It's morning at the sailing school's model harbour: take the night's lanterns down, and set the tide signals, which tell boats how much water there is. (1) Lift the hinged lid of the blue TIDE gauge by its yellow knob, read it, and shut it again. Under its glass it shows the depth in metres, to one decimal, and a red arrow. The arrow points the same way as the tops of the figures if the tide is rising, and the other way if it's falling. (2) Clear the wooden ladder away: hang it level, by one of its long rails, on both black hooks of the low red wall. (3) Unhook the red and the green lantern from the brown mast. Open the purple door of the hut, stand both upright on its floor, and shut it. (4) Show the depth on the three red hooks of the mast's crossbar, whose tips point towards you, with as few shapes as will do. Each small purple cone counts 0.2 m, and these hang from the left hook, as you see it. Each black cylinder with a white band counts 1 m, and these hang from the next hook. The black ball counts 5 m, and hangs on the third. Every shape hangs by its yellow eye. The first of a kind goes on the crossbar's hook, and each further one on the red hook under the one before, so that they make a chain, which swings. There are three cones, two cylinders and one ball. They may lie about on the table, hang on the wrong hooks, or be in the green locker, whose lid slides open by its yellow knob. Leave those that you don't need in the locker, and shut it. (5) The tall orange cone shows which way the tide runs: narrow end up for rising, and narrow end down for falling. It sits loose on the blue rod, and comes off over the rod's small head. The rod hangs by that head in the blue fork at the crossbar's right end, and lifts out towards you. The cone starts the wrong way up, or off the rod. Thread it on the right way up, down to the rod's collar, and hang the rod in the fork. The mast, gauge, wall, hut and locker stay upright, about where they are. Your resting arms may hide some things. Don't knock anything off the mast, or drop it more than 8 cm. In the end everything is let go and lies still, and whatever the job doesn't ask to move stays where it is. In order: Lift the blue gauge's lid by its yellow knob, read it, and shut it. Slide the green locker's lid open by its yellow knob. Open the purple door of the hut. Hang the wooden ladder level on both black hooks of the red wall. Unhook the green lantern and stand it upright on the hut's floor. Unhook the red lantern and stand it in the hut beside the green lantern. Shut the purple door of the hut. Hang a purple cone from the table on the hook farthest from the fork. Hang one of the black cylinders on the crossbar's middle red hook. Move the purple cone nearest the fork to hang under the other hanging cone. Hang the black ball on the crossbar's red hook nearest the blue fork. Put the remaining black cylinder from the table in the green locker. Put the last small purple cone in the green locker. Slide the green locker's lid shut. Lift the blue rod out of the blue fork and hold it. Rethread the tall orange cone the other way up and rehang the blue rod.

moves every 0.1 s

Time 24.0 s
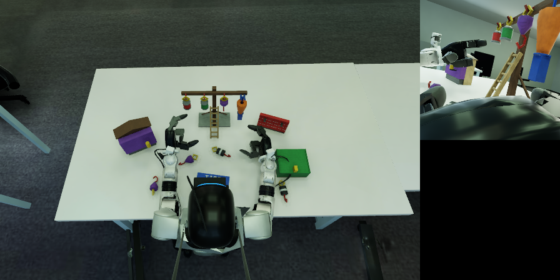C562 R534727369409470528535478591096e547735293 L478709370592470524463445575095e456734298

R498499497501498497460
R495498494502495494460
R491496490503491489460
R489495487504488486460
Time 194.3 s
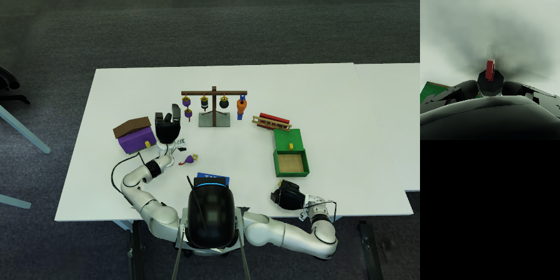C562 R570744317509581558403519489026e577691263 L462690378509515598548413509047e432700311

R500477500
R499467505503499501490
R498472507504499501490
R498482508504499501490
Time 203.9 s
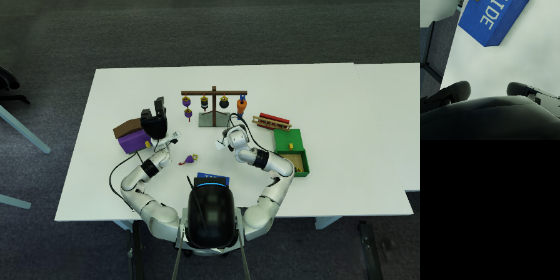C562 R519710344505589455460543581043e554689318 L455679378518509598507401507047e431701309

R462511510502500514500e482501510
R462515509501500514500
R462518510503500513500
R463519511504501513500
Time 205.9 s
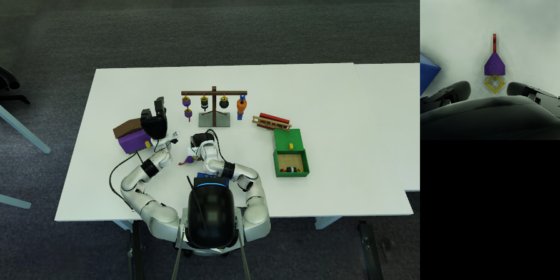C562 R482735355462590478455504589043e531713319 L455679378518509598507401507047e431701309

R490505499503499501500
R490505499503499501500
R492503499
R494500498e497497501
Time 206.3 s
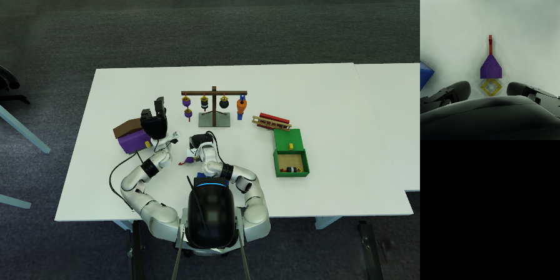C562 R481737355461590480456501590043e530714319 L455679378518509598507401507047e431701309

R495499498e498496502
R494500495
R494501495
R494500496
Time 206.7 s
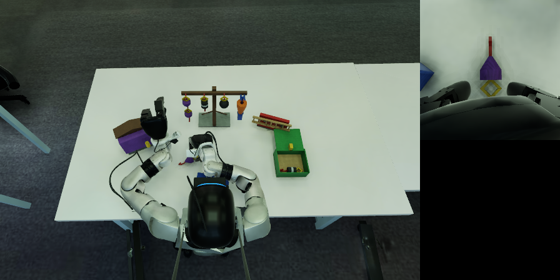C562 R480737355461590480456501590043e530714319 L455679378518509598507401507047e431701309

R496499498
R497499499
R498500499
hold
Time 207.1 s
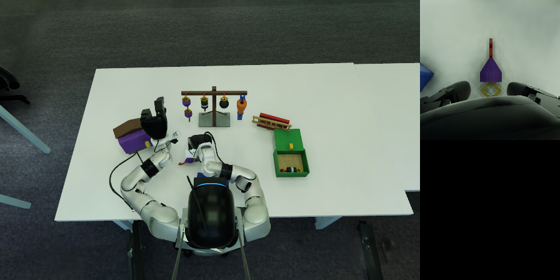C562 R479736355461590480455500589043e529714319 L455679378518509598507401507047e431701309

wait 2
R496508498500500500507
R491516497500500499507
R491520496499500499506
R494519498500501499505
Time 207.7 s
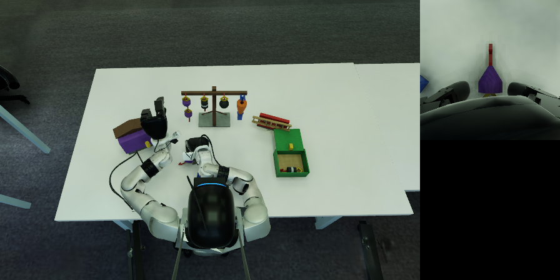C562 R476740354462590479454501589045e527715318 L455679378518509598507401507047e431701309

R497515499500501500505
R497511498500500500505
R499506499501500499471
R500503499500500499470
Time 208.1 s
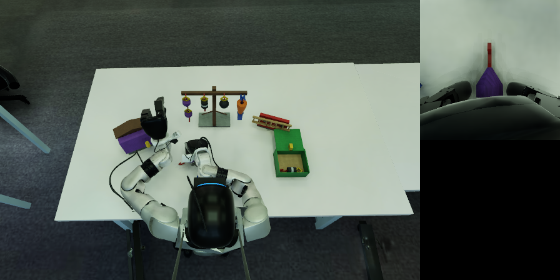C562 R475744353462590480455501589036e526717316 L455679378518509598507401507047e431701309

R500502499500500500479
R500502499500500500492
R500502500500500500492
R500502499500500500492
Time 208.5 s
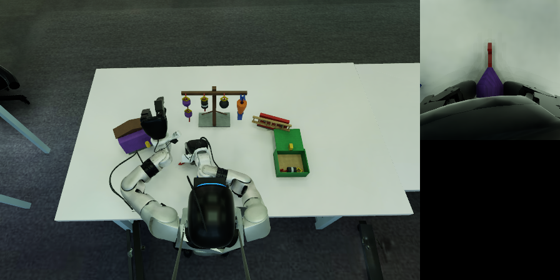C562 R475744354462590480455501589030e526717316 L455679378518509598507401507047e431701309

R501495499
R501488499
R501478500
R501471501
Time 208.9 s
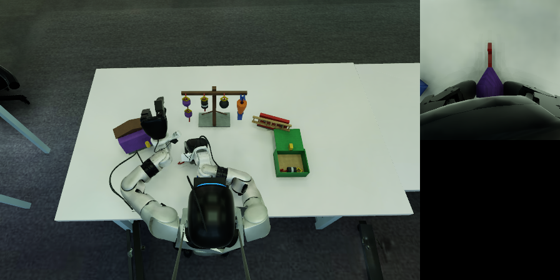C562 R475740353462590479454501589030e526715318 L455679378518509598507401507047e431701309

R501479501
R500490500
R501497500
R501497501
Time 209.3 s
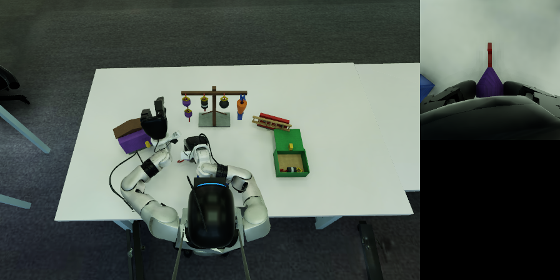C562 R475736353462590479454502589030e526713319 L455679378518509598507401507047e431701309

R501497501
R501498502
R501498502
R501498502
hold
